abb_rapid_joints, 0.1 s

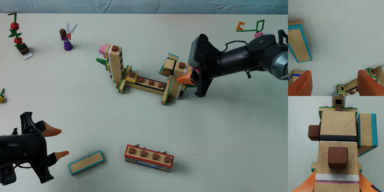R joints 1 107 -65 58 54 -107, 376 -137 123, 20 67 -71, 96 -29 0, 31. L joints -6 59 -21 -41 40 -88, 185 195 103, 36 -42 -83, 90 40 18, 53. Camera -11 -3 706, 48 -3 -88, -2 -100 2
T_ROB_R: MoveAbsJ [0.7,106.5,-64.6,57.6,53.9,-107.1], vmax, fine, tool0;
T_ROB_R: g_MoveTo 31.5;
T_ROB_L: MoveAbsJ [-6.4,58.6,-21.0,-40.6,39.9,-88.3], vmax, fine, tool0;
T_ROB_L: g_MoveTo 53.2;

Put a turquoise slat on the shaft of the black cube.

T_ROB_R: g_MoveTo 0.0;
T_ROB_L: MoveAbsJ [-12.1,60.9,-17.4,-43.5,38.6,-92.6], vmax, fine, tool0;
